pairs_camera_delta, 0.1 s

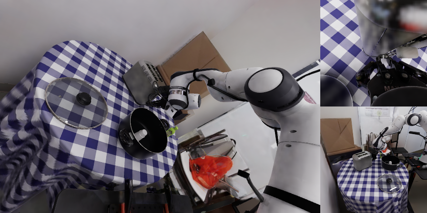R -73 -18 949, -80 2 59, 58 -17 79, 28. Camera 512, 73 -52 -45

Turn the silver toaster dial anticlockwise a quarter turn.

position x=-1 y=-7 z=+0 rotation rx=+3.2 ry=+4.4 rz=+0.0 grip=-28
